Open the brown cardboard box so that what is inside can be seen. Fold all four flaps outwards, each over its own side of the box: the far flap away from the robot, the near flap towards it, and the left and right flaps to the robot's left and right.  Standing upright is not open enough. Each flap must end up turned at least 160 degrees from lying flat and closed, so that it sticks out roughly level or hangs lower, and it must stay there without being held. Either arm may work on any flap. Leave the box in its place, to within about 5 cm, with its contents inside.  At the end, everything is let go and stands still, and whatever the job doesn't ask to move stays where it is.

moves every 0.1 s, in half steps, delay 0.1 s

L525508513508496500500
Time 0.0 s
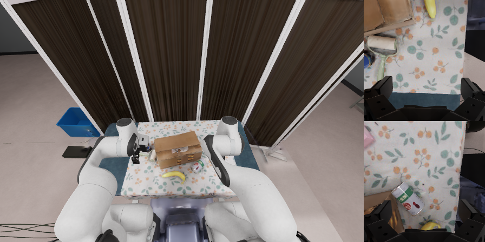C549 R555710359500600498503498400085e557625241 L430711359499600498500498400085e433624243

L553514527518492501500
L555516525518492501500
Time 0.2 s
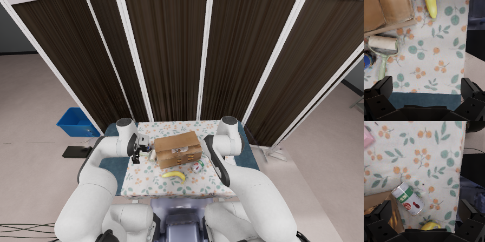C549 R555710359500600498503498400085e557625241 L431711362498600501500501400085e433624243

L573526526520490501500
L581530527522488499500
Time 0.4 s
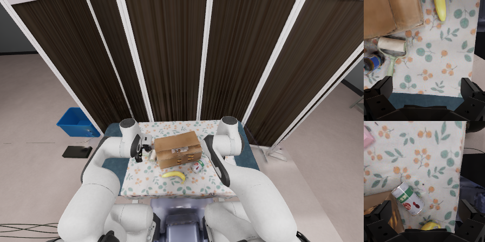C549 R555710359500600498503498400085e557625241 L434712364497600505501505400085e433624243

L579530527524486499500
L582534529524486499500
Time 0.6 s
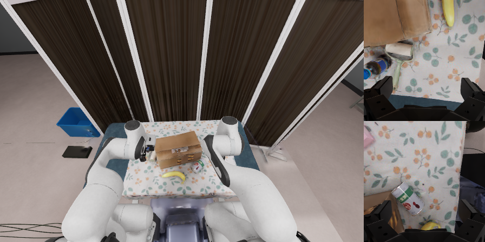C549 R555710359500600498503498400085e557625241 L439713366496599511503511401085e434624243

L584536531526484499500
L578536531524486497500
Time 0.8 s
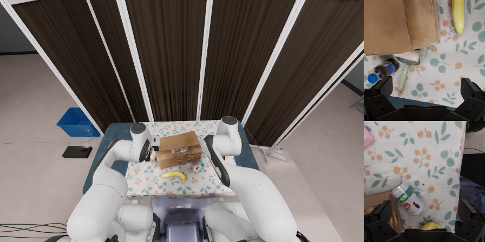C549 R555710359500600498503498400085e557625241 L445714369495598518506518402085e434624242

L582540535524486497500
L584546539524486497500
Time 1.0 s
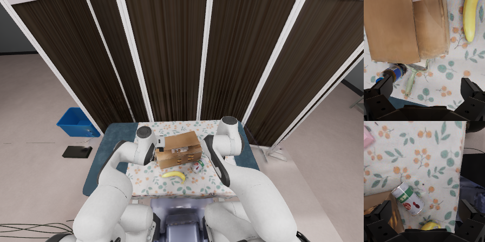C549 R555710359500600498503498400085e557625241 L450716372493597525508526404085e436625243

L578546539520486497500
L570550538518486497500
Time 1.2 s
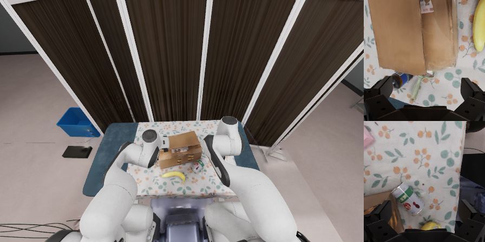C549 R555710359500600498503498400085e557625241 L456717375493594532511533406085e437624244

L556548539516488499500
L542546538516488501500
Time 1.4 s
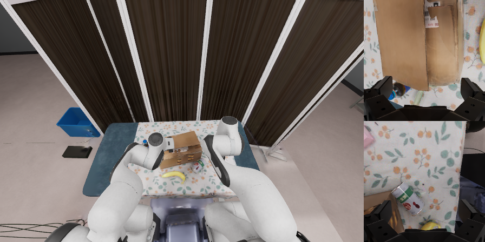C549 R555710359500600498503498400085e557625241 L462720377493593537514538408085e439623247

L532542534514490503500
L526536530510492503500
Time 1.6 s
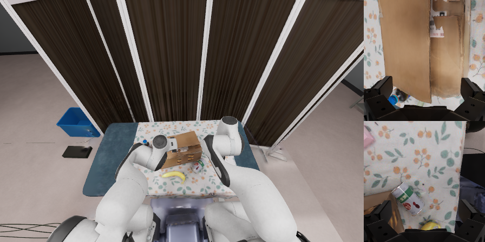C549 R555710359500600498503498400085e557625241 L466722379492591541516542411085e442622250

L515528521506494500500
L511524519504494500500
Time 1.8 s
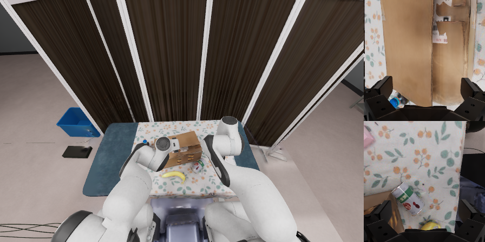C549 R555710359500600498503498400085e557625241 L468724381490589544517545412085e445622252

L509522519504494500500
L509524521506496500500
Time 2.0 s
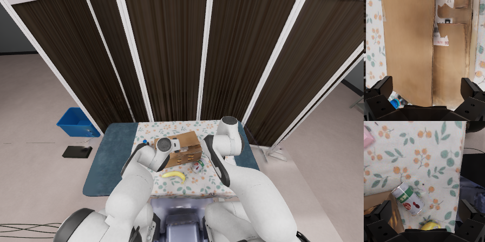C549 R555710359500600498503498400085e557625241 L468724382490589545518546413085e446622253

L511528521506496500500
L511530521504496500500
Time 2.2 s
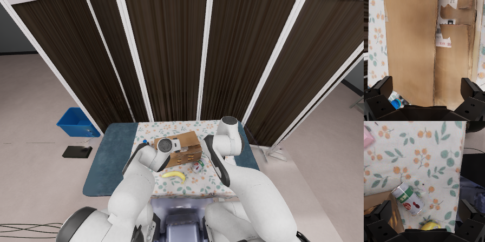C549 R555710359500600498503498400085e557625241 L469725383489588547518548414085e447622254

L511530519504496500500
L509526515
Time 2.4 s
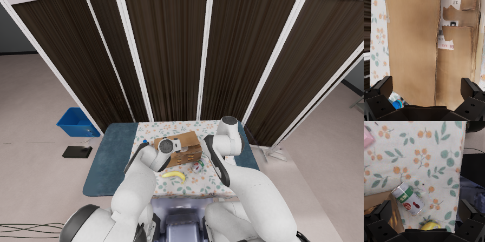C549 R555710359500600498503498400085e557625241 L469726384488587548519549415085e449622255

L509520513
L508516508
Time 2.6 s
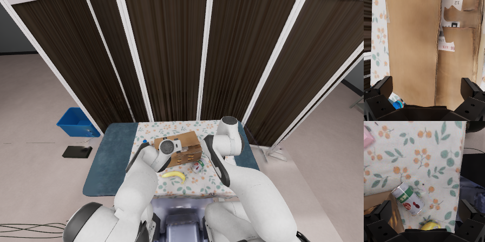C549 R555710359500600498503498400085e557625241 L469727384488586549519550416085e450622256

L506514508
L506512508
